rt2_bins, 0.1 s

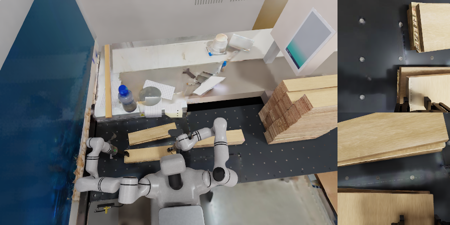R 253 -12 63, 14 18 -97, 2 -98 -18, 52. L 253 328 65, -1 -29 -96, 1 -96 29, 32. Camera -109 29 1288, 49 -3 -87, -11 -99 -2

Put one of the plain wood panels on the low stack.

0 128 125 130 128 128 128 50 128 125 130 128 128 129 128
